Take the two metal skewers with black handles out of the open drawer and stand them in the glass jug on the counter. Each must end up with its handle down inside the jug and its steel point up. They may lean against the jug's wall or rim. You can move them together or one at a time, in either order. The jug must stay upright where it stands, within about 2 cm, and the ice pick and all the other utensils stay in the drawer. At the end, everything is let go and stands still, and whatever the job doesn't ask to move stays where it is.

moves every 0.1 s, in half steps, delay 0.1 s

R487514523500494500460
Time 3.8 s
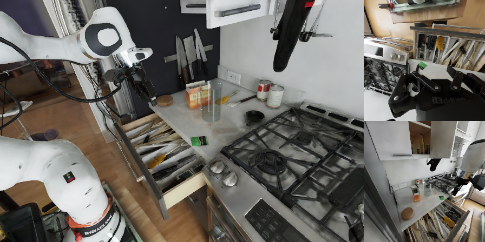C534 R459589410524597492440521577088e379517314

R477528547500488500460
R466542568498484500460
R469538558498488500469
R468540564500488502480
R466538570500488502490
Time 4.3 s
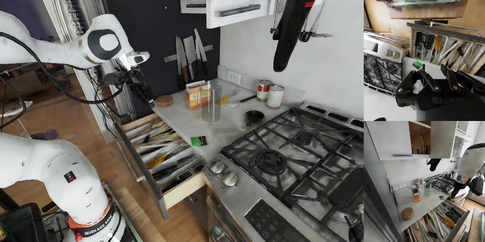C534 R455595418526596493435523572050e381515317

R463540578500486502500
R468530564500490502500
R468530568500490502500
R468530574500488500500
R465536582500486500500
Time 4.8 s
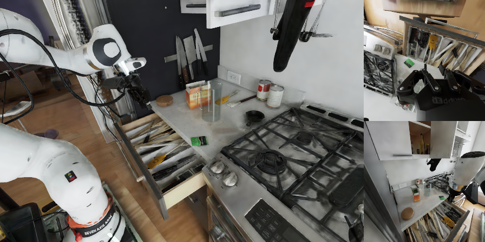C534 R449602428527596495428523566045e386512324

R474528568500490500500
R474530570498488500500
R474530574498488498500
R469536584500486498500
R476528568500490500500
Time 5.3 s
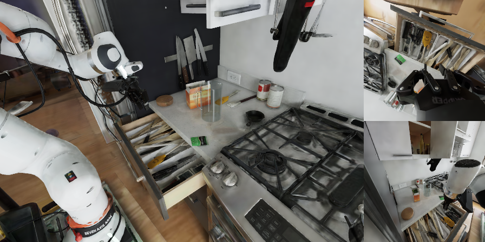C534 R443609440527596497422524558045e392510332

R476532570500488500500
R477532576498488500500
R473538584498486498500
R478530569500490500500
R480534573500490500500
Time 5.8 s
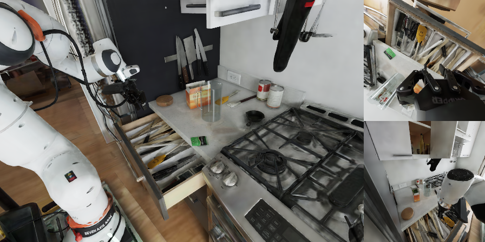C534 R436616451528596498417525550045e400509342

R481536577500488500500
R477540586500486500500
R480532571500490500500
R481536575500490502500
R481540579500490502500
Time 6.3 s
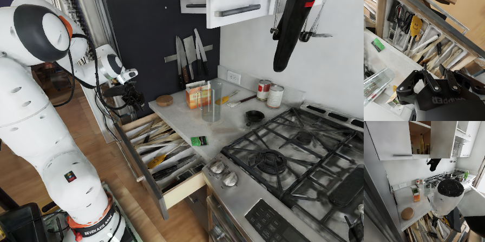C534 R431623462529596500413526542045e410511353

R475546588500488500500
R478538571500492502500
R476544574500492502500
R479546575500490502500
R479552581500490500500
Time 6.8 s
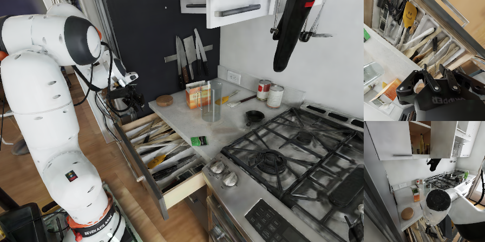C534 R427631474529596502410526535045e420515365

R484542567498492500500
R494552564
R504558564498496498500
R508564564498496496500
R507552554
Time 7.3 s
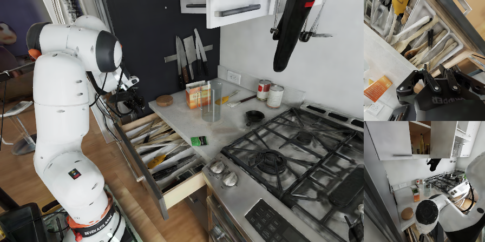C534 R424641485527596505408525529045e427523377

R511550545
R516542537
R522536533
R522530529
R518524525
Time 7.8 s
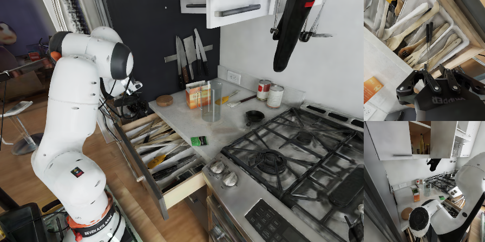C534 R426651490527596504407525527045e431530385

R515520523
R513516521
R513514521
R513512521
R513514521
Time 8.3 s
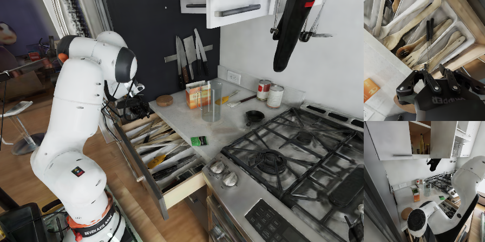C534 R427656492527596503407525527045e433534388

R511510519
R509504517
R507500516
R507496516
R509496513
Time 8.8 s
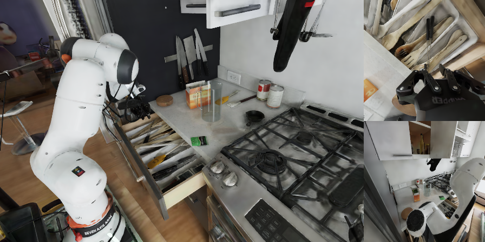C534 R428657493527596503407525527045e433535390

R509496513
R507498510
R502500506
hold
hold
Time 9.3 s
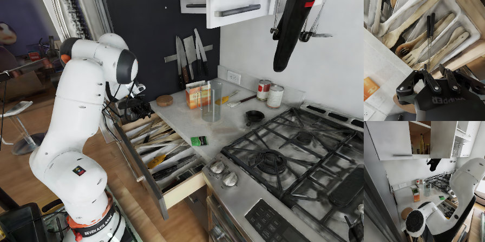C534 R429657494529596504408527528045e433535390

hold
hold
R512524499494502504485
R520548497491504509485
R518548497491504509487
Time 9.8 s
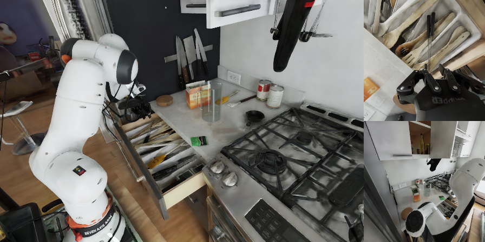C534 R429658494529596503408527529037e433536391

R516554497491504509500
R512548499493502508500
R510542499492500506500
R508534502494498506500
R506528502496498504500
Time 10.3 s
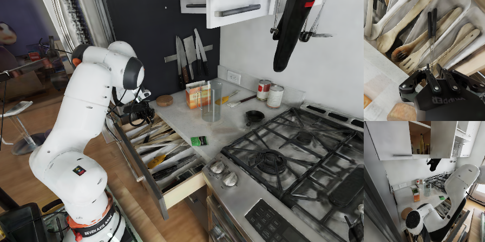C534 R433668494526597498408525531030e436542394

R504524504496496504500
R504520504498494504500
R502516504498494502500
R504514504498494502500
R504514504498494502500
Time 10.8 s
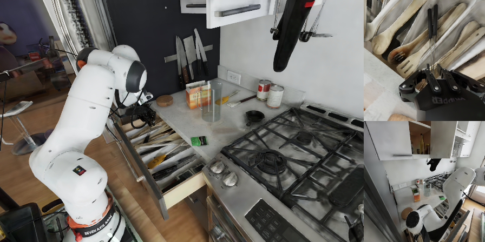C534 R434673494525597497408525532030e437545396

R502510504500494502500
R502508504500494502500
R502508502
R502508502498494502470
R502508500498494502470
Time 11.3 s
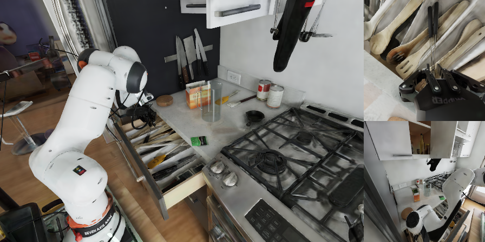C534 R435674494525597497408524532028e437546397

R502508500498494502472
R502506500498494502483
R502504502500494502493
R500502502500496502493
R500500500500498500493
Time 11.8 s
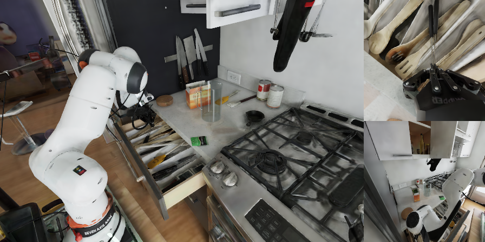C534 R435675494524597497408524530007e437546397

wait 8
R496490500500500502493
R492480500
R486462501500498506493
R478444501501498510493
R474422500503498510493
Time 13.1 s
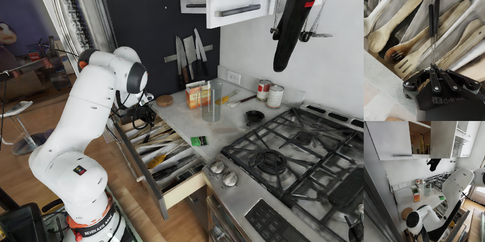C534 R434674495524597498407523529007e437546397

R474406498503500512493
R481398489502500508493
R487396481
R494396470500504500493
R498396466
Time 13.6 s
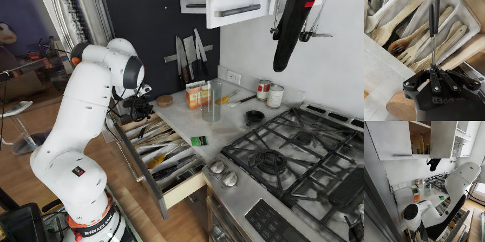C534 R430657499518598503406517530007e435539392

R506388464502508496493
R514380461504510494493
R525366456507512492493
R531356452509514487493
R539352448513518485493
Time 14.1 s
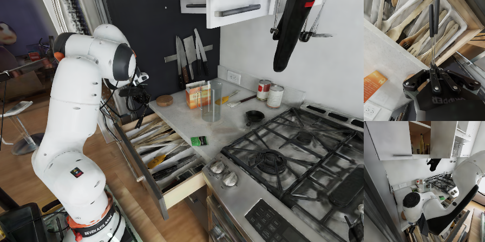C534 R432636500521597509408517535006e431529383

R541350445515520485493
R543354443515522485493
R543356443517524485493
R543360445519524485493
R543364445519526485493
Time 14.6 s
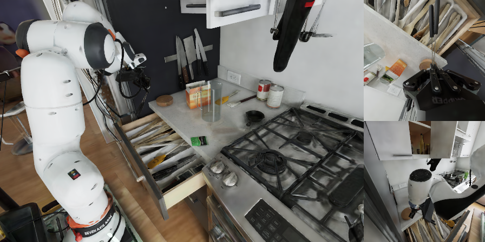C534 R440611498530594519413519545006e424518370

R549368447519526485493
R555372449521526485494
R567380448521526485494
R575386447523526485494
R585394447523526485494
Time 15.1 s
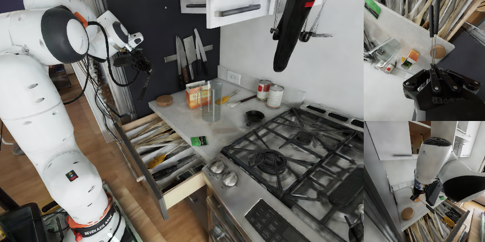C534 R451584494542587528421519558006e415512357

R591402448525526486494
R601416448523526487494
R609426447523526487494
R603446452521522487494
R596460456519520487494
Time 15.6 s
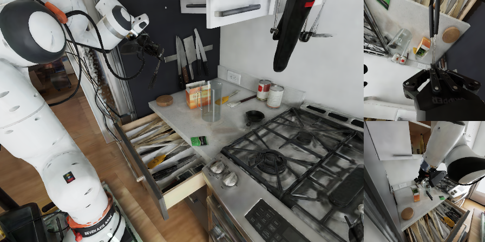C534 R470564488553578535431515571006e410509349

R588472459515518489494
R586480461513518489494
R586482463513516489494
R588486463513516489494
R588490463513514491494
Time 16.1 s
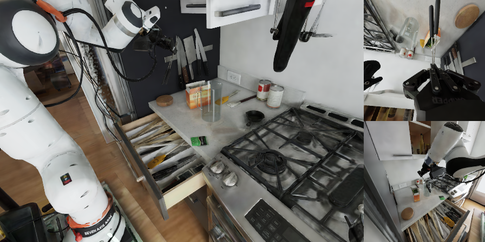C534 R488556484561570537438512578006e410509347

R588494463513514491494
R588496465513514491494
R588498467511514491494
R588500471511514491494
R589502475512514493494
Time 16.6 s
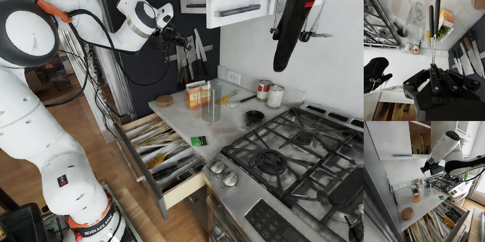C534 R506553478567563539445508583006e412509347

R591502476514512493494
R593500480514512493494
R589500483514512495494
R568500492510510497494
R558500496510508497494
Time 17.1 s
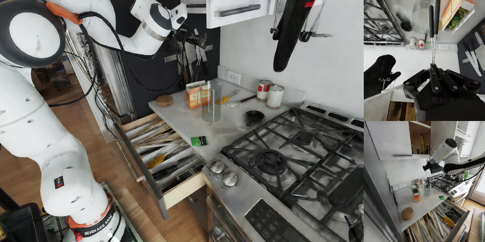C534 R523551473573557538451505587006e416509348

R550498499508506498494
R548498499508506498494
R544500497508506498494
R538500500506506498494
R532502500506506498494
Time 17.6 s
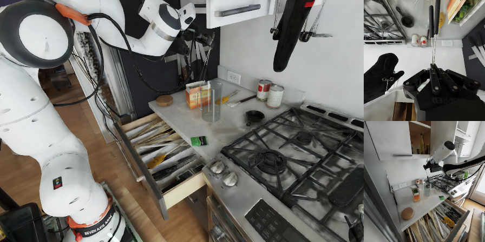C534 R531550471575554538453503588006e420510349

R528502502506504500494
R526502502506504500494
R528502500506504500494
R528502500506504498494
R522504501
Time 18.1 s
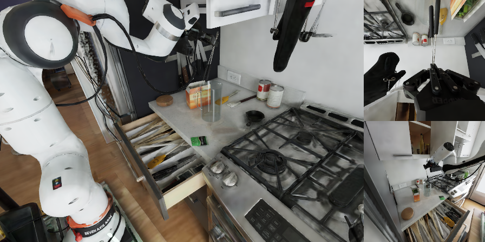C534 R535550470576552538454501589005e422510349

R516504503
R510504503
R508504504
R506504504
R506504504
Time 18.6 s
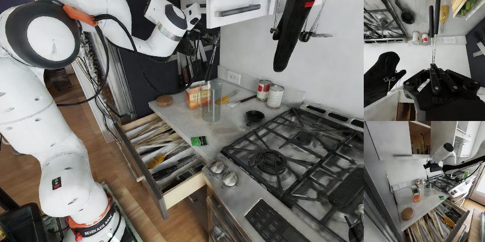C534 R536549470577551538455501589005e423510350

R506504504
R504504504
hold
hold
hold
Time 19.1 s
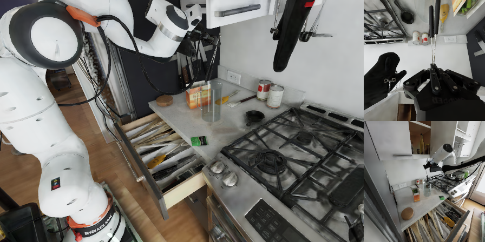C534 R537550471577551538456500590005e424511350

hold
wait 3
R498524496
R494550494
R492578494
R488598493
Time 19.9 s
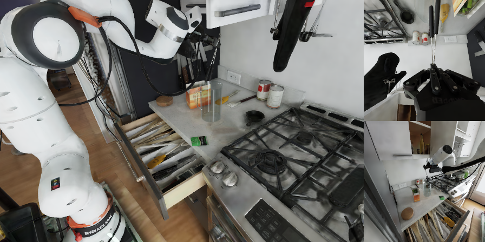C534 R537554471578550538456500590005e425511351

R489576491
R489576491
R489578491
R489562491
R491572491
